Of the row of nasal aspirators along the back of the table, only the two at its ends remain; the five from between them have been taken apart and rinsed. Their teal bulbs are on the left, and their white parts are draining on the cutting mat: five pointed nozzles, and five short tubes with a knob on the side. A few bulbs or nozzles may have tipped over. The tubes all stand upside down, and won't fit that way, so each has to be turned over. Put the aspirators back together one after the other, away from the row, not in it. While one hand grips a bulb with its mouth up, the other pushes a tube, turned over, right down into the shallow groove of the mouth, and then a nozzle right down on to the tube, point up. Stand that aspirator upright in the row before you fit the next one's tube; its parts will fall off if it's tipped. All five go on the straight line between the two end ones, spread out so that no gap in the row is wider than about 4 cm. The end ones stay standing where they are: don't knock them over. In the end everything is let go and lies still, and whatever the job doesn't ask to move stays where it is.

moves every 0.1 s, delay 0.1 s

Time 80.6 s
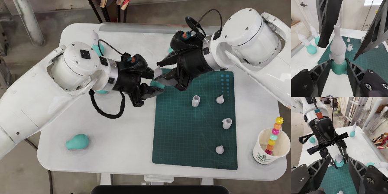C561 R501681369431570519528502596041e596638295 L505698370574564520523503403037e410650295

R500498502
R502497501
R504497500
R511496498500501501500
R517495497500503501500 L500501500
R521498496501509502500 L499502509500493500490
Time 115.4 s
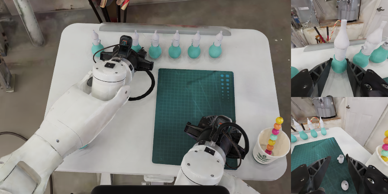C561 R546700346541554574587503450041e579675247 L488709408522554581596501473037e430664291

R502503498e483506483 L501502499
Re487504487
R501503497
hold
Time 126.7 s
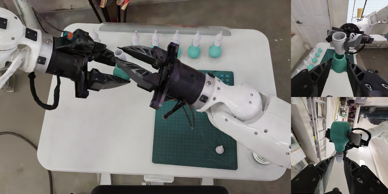C561 R481634351411461525472502404021e599649282 L486654349584554506507500400037e390637281

R497503501
R497503501
R498503501
R498503501
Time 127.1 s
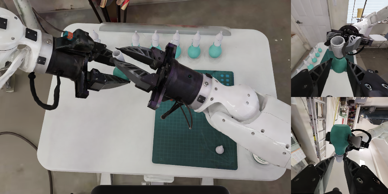C561 R480635351411461525472502404021e598650282 L486654349584554506507500400037e390637281

R498502500
R499503500
R500503500500500503490
R501503499501500505490
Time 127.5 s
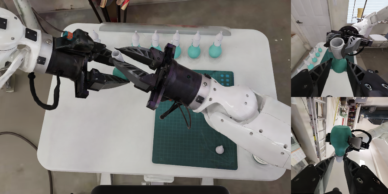C561 R480635351412459525471503404021e597651283 L486654349584554506507501400037e390637281

R502504499501500507490
R503504499501499508490
R502505500501499507490
R502504500501500506490
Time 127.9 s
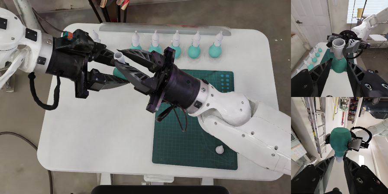C561 R481636351417449523472503404021e594654283 L486654349584554506507500400037e390637281

R501503501
R500503501
R500502501
R500502500
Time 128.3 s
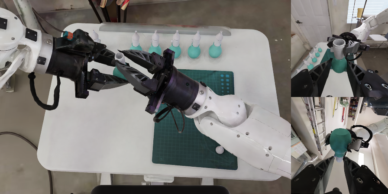C561 R481636351419446523472502404021e592656283 L486654349584554506507500400037e390637281

R500502500
R500502500
R500502500
R500502500
R500502500
R500502500
R500502500500500499517
R500502500500500499517
R500502500500500500514
hold
R500498500
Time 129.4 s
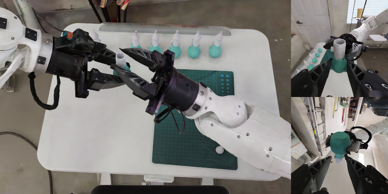C561 R481637351418447523471502404037e592656282 L486654349584554506507500400037e390637281

R500497500
R500497500
R502497500
R504496499
R512496497499500501500 L500501500
R519496495497500501500 L501502501
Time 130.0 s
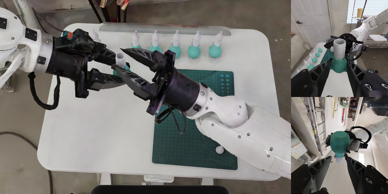C561 R483636350419447523472501404037e594655281 L486654349584554506507501400037e391637281

R524503493489498503500 L502507502
R526509492481496505500 L502511503
R525519491472495507500 L502516504
R523524490466494509500e518497469 L503519504
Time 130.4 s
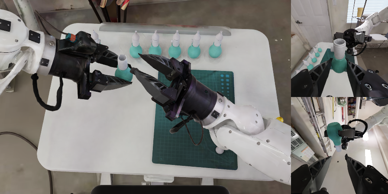C561 R493640348422448534477473407037e601653273 L487657350584554506507501400037e391638282

R521528488464494511500e516497468 L503520504
R522527489464496512500 L503520504
R522527489464496513500 L503520504
R521527489465497514500 L503520504
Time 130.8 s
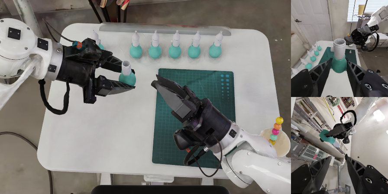C561 R502651344428458554494426434037e607650262 L489665352584554506507501400037e393641282

R521528489466498515500 L503520505
R521527489466499516500 L503520505
R522527490465502517500 L503520504
R521527489466503517500 L503521504
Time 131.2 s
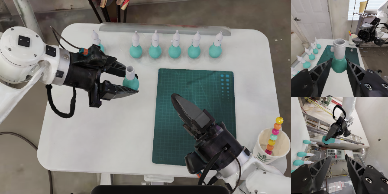C561 R512663341437473573517404479037e612644254 L490673354584554506507501400037e395644283

R520526488467505519500 L503521504
R521526490467507520500 L503520504
R521526489468509521500 L503520504
R522526490469511521500 L504520504
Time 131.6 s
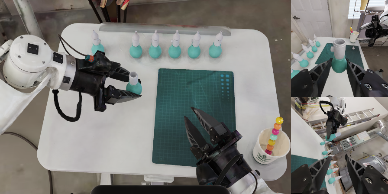C561 R521675337450495587546414521037e615639249 L491680355584554506506501400037e398646283

R520526489470514522500 L504521504
R520525490471516522500e501497488 L503521504
R520525489472519523500 L503521504
R522525490473522523500 L503520504
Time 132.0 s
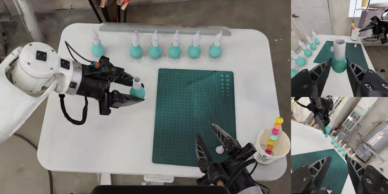C561 R531687333471521593578449536037e615638245 L493688357584554506507501400037e400649284

R519525490474524524500 L503520504
R519524491476526523500 L503520505
R516520492480524520500 L503518504
R514516494484522518500 L502516503
